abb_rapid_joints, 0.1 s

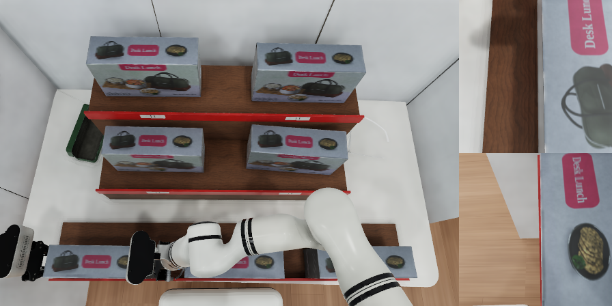R joints 88 117 -155 -73 -104 -46 -173, 184 169 92, -7 41 -91, 100 0 -7, 23. L joints -2 -55 119 73 74 67 290, 189 437 93, 0 -27 -96, -100 1 0, 24. Camera 161 13 955, 35 -3 -94, 0 -100 3
T_ROB_R: MoveAbsJ [87.6,116.7,-154.9,-73.1,-104.3,-45.7,-173.3], vmax, fine, tool0;
T_ROB_R: g_MoveTo 23.0;
T_ROB_L: MoveAbsJ [-2.1,-54.7,119.4,72.6,74.0,66.5,290.2], vmax, fine, tool0;
T_ROB_L: g_MoveTo 23.6;

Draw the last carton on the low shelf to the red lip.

T_ROB_R: MoveAbsJ [86.4,111.9,-155.1,-79.2,-105.1,-46.3,-171.5], vmax, fine, tool0;
T_ROB_R: g_MoveTo 23.5;
T_ROB_L: MoveAbsJ [-2.7,-52.9,117.9,69.9,72.4,69.0,292.5], vmax, fine, tool0;
T_ROB_L: g_MoveTo 23.4;
